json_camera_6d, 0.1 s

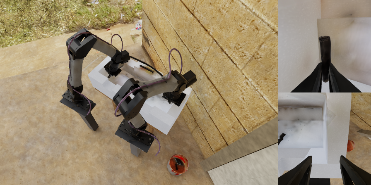R 187 44 937, 10 38 92, 82 49 -29, 49. L -200 -131 1201, -29 34 89, 77 64 1, 11. Camera 1401, 0 -52 -85
{"right": {"position": [0.187, 0.044, 0.937], "rotation": [0.562, -0.783, 0.267, 0.822, 0.491, -0.290], "gripper": 0.049}, "left": {"position": [-0.200, -0.131, 1.201], "rotation": [0.570, -0.685, 0.453, 0.767, 0.642, 0.005], "gripper": 0.011}}

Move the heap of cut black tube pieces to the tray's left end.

{"right": {"position": [0.187, 0.044, 0.937], "rotation": [0.562, -0.783, 0.268, 0.822, 0.491, -0.290], "gripper": 0.050}, "left": {"position": [-0.206, -0.119, 1.222], "rotation": [0.569, -0.677, 0.467, 0.764, 0.645, 0.005], "gripper": 0.007}}
